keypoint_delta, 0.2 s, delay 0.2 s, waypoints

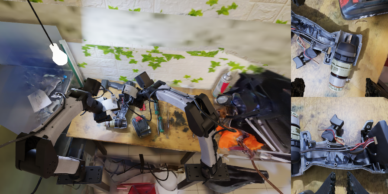R -77 832 489, -63 77 9, 18 4 98, 15. L -175 792 401, 38 91 16, 24 7 -97, 66. Camera 938, 1 84 54, 100 -1 0

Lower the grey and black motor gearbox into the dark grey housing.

R632474506489492553543492583 L560508472516500561404508511
